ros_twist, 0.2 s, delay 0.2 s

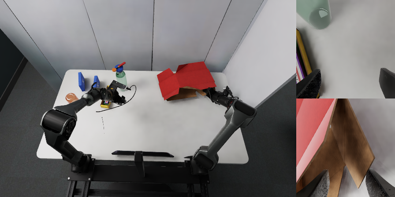R 450 -426 54, 74 40 -53, -20 -63 -75, 45. L 362 149 115, 42 -24 -87, -43 -90 5, 72. Camera -158 -40 978, 51 1 -86, 2 -100 0

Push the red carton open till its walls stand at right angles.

right_twist: {linear: {x: -0.004, y: 0.001, z: -0.003}, angular: {x: 0.01, y: 0.01, z: -0.01}}
right_gripper: {position: 0.044}
left_twist: {linear: {x: -0.006, y: -0.121, z: 0.071}, angular: {x: -0.12, y: -0.05, z: -0.35}}
left_gripper: {position: 0.072}
